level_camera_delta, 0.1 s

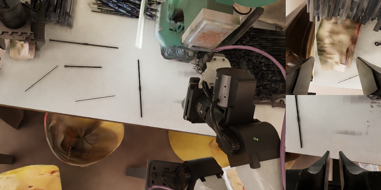R 269 595 155, -2 80 59, 100 -1 5, 17. L -161 681 310, -2 99 13, 100 1 8, 80. Camera 703, 23 94 26, 97 -24 0

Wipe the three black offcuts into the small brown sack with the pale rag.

R500500500500500500501 L501518501499501500501
